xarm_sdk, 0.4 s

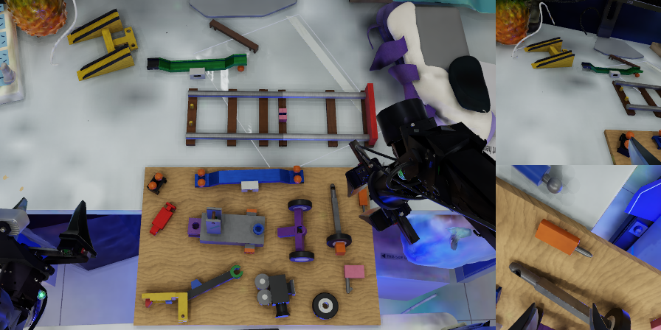R 247 -195 52, 6 25 -97, -87 -46 -17, 30. L 234 263 128, 96 -19 -19, -15 -96 22, 88. Camera -5 -2 855, 37 -2 -93, -4 -100 1
right.set_servo_cartesian([246.7, -194.8, 52.4, -170.0, 10.9, -60.4])
right.set_gripper_position(289)
left.set_servo_cartesian([234.4, 262.6, 128.4, 130.7, -72.8, 39.3])
left.set_gripper_position(850)

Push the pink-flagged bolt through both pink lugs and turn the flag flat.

right.set_servo_cartesian([190.6, -203.0, 46.9, -175.0, 19.3, -77.0])
right.set_gripper_position(300)
